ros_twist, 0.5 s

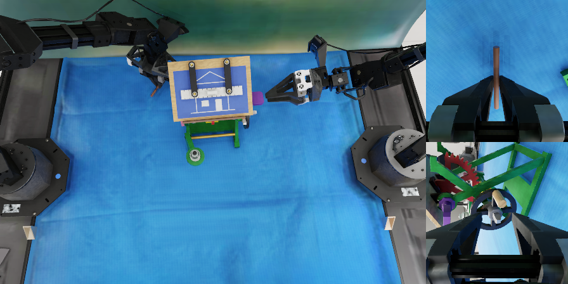R 170 -162 108, -5 96 -29, 24 -27 -93, 35. L 266 140 32, -2 2 -100, -49 -87 -1, 5. Camera -207 3 771, 36 -1 -93, -3 -100 0

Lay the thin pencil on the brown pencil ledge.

right_twist: {linear: {x: 0.000, y: 0.000, z: 0.000}, angular: {x: 0.00, y: 0.00, z: 0.00}}
right_gripper: {position: 0.036}
left_twist: {linear: {x: -0.001, y: 0.002, z: 0.027}, angular: {x: 0.00, y: 0.00, z: 0.00}}
left_gripper: {position: 0.000}
